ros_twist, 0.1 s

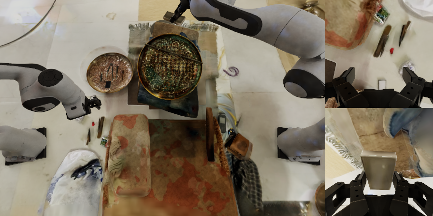R 562 -75 359, 21 42 -88, -89 45 1, 47. L 140 350 183, 0 0 -100, -34 94 0, 85. Camera -154 -23 1017, 34 1 -94, 0 -100 -1

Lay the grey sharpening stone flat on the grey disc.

right_twist: {linear: {x: 0.026, y: 0.094, z: -0.074}, angular: {x: -0.03, y: -0.01, z: -0.22}}
right_gripper: {position: 0.007}
left_twist: {linear: {x: 0.000, y: 0.000, z: 0.000}, angular: {x: 0.00, y: 0.00, z: 0.00}}
left_gripper: {position: 0.085}
